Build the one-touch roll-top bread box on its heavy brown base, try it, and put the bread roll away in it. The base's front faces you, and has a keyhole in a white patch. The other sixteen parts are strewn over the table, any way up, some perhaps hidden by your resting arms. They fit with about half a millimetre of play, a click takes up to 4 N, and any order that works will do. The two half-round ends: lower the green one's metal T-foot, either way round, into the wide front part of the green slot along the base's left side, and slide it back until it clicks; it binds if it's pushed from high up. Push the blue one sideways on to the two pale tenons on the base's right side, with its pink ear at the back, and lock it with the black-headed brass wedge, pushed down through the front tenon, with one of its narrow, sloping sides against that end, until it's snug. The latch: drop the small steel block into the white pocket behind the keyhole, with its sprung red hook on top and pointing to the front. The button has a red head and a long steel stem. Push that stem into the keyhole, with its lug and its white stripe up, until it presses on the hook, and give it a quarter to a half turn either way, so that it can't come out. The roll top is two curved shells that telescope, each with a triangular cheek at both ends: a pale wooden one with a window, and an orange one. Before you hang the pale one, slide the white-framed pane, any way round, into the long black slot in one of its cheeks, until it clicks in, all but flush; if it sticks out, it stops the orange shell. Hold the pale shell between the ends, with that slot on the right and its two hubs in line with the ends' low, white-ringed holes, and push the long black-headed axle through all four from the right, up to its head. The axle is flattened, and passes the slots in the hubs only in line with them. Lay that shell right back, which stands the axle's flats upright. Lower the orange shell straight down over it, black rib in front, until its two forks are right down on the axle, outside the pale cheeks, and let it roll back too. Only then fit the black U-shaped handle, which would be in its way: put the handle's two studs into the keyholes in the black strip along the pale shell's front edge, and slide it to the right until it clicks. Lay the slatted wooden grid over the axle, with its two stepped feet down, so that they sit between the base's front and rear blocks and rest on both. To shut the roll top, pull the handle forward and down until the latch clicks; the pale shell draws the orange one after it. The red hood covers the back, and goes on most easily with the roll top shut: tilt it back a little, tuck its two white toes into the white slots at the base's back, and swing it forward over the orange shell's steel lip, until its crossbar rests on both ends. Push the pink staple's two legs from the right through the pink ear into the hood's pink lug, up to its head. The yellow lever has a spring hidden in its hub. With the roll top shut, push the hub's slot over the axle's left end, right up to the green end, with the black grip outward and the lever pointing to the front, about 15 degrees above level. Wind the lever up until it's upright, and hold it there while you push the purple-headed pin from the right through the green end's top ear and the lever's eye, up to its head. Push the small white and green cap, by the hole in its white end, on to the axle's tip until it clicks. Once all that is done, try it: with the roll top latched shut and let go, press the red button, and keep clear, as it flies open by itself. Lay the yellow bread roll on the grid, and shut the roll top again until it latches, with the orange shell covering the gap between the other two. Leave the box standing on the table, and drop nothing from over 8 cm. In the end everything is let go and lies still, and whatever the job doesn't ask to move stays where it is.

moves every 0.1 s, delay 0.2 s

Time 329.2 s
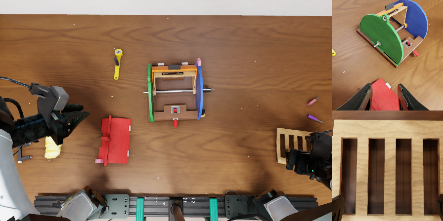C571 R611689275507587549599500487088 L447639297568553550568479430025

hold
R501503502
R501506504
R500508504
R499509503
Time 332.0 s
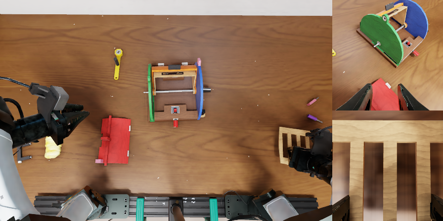C571 R610686276505588547599502486071 L447639297568553550568479430025

R507489505502500498490
R506491504
R504494503
R502496502
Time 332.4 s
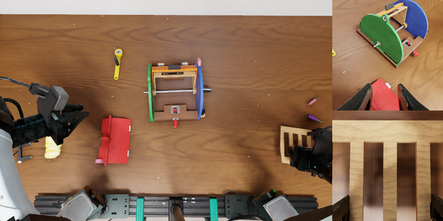C571 R611685277506588548599501486071 L447639297568553550568479430025

R501497501
R501498501
hold
hold
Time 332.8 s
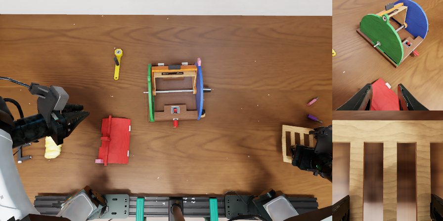C571 R612684277507587548599500486071 L447639297568553550568479430025

hold
R484499501498495503490
R468498500496490507490
R473497501497491505490
R475491506497491503490
R471487509495490503490
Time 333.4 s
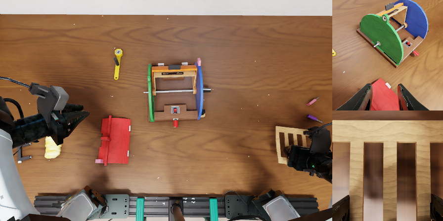C571 R605684277499589545599506491071 L447639297568553550568479430025

R466484510493489504490
R480490506494495502490
R476484510492495499490
R464475513489494498490
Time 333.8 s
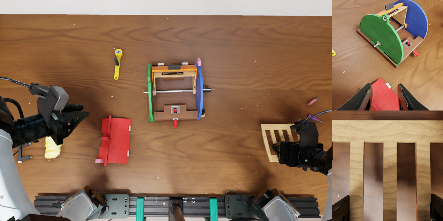C571 R594679280488591540599511505071 L447639297568553550568479430025

R456466518491494495490
R458464520493498493490
R458465518495502492490
R459466518496505491490
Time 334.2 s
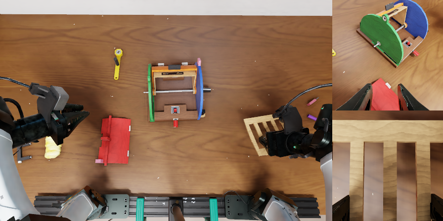C571 R579669285482594530597512521071 L447639297568553550568479430025

R465474515498508492490
R472482514500510493490
R476486511501511493490
R486491509500510494490
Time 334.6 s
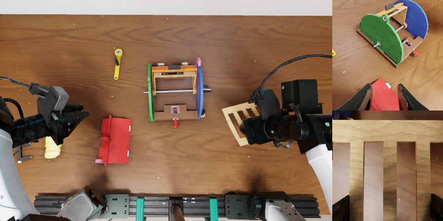C571 R561656291485595528596507527071 L447639297568553550568479430025

R484492509502509495490
R479491510503508495490
R471489512504507495490
R481492511503507496490
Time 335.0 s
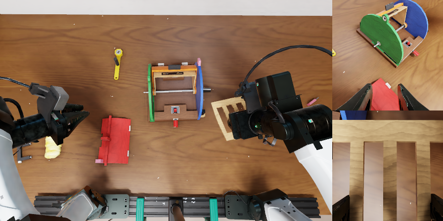C571 R553652293488595530597504524071 L447639297568553550568479430025

R481496511504508496490
R476497512505508497490
R468496513506507498490
R478497513505508498490
